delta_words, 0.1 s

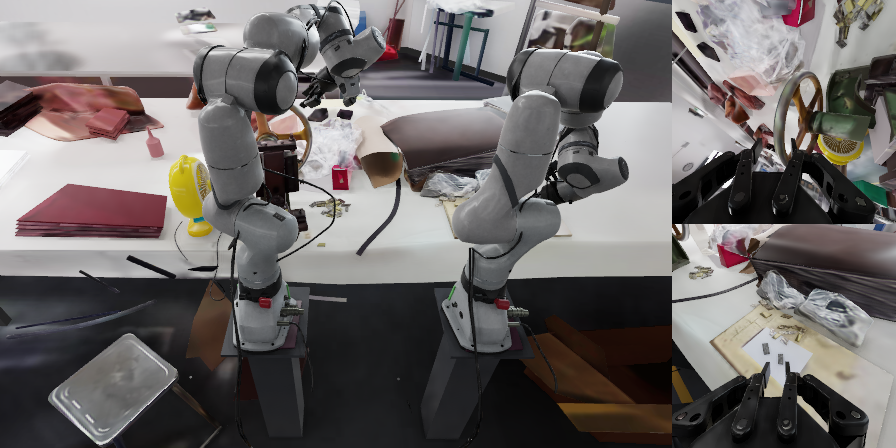R 650 868 1086, -42 77 48, 76 0 65, 28. L -103 562 1281, -64 67 38, -15 37 -92, 50. Camera 966, 0 66 75, 100 0 0

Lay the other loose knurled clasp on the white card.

R right 0 tipaway 0 open 1 L left 4 down 2 near 1 tipnear 1 open 1
